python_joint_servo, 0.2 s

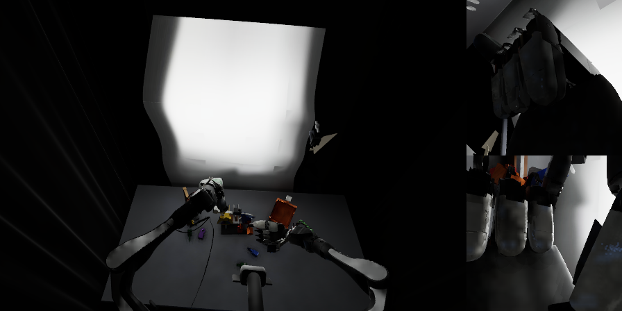R joints -40 -63 75 95 -20 -25, 459 -52 193, 34 85 41, -36 -29 89, 34, tips 31 106 75, 33 45 81, 25 75 10, 40 75 -2, 55 74 -17. L joints -13 -73 69 38 65 -3, 501 84 274, -2 -78 -62, 95 18 -26, 37, tips 34 -105 71, 35 -42 73, 16 -73 11, 30 -72 -4, 44 -72 -18. Camera -44 45 1166, 68 1 -73, 5 -100 3
right.servo_j([-0.702, -1.107, 1.308, 1.652, -0.341, -0.442])
right.gripper.move(0.034)
right.move_thumb(0.031, 0.106, 0.075)
right.move_index(0.033, 0.045, 0.081)
right.move_middle(0.025, 0.075, 0.010)
right.move_ring(0.040, 0.075, -0.002)
right.move_little(0.055, 0.074, -0.017)
left.servo_j([-0.231, -1.277, 1.196, 0.661, 1.136, -0.045])
left.gripper.move(0.037)
left.move_thumb(0.034, -0.105, 0.071)
left.move_index(0.035, -0.042, 0.073)
left.move_middle(0.016, -0.073, 0.011)
left.move_ring(0.030, -0.072, -0.004)
left.move_little(0.044, -0.072, -0.018)

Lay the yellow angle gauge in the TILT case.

right.servo_j([-0.762, -1.153, 1.286, 1.889, -0.478, -0.365])
right.gripper.move(0.040)
right.move_thumb(0.031, 0.105, 0.075)
left.gripper.move(0.043)
left.move_thumb(0.034, -0.105, 0.070)
left.move_index(0.035, -0.043, 0.073)
